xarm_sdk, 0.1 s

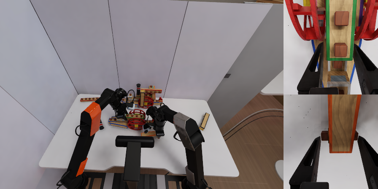R 275 -141 45, 2 -5 -100, 99 11 1, 53. L 362 80 95, 0 -39 -92, -100 1 0, 40. Camera -100 -13 808, 70 -1 -72, 3 -100 4
right.set_servo_cartesian([275.2, -141.3, 45.3, 179.4, 2.9, 96.4])
right.set_gripper_position(468)
left.set_servo_cartesian([362.0, 80.3, 94.6, -179.8, -23.2, -90.5])
left.set_gripper_position(348)

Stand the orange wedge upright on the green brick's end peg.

right.set_servo_cartesian([275.2, -140.1, 55.5, 178.7, 2.2, 96.7])
right.set_gripper_position(474)
left.set_servo_cartesian([359.7, 89.8, 100.2, -179.9, -23.4, -90.5])
left.set_gripper_position(351)
